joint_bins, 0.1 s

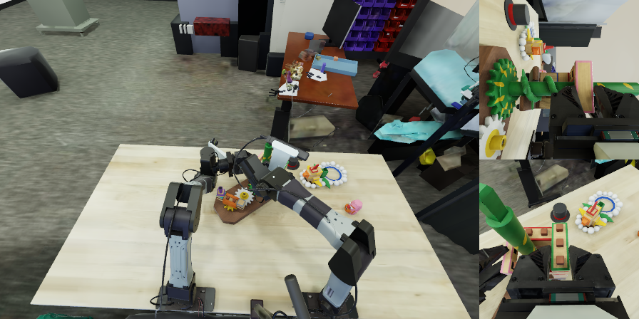R joints 43 105 98 -55 55 58, 420 -79 226, 75 -43 -51, -50 -87 -1, 31. L joints -6 121 72 48 69 -90, 483 21 196, 26 -97 0, 0 0 100, 31. Camera -58 76 865, 63 1 -78, 4 -100 2

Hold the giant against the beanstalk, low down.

128 128 128 128 128 128 0 128 128 128 128 128 128 0
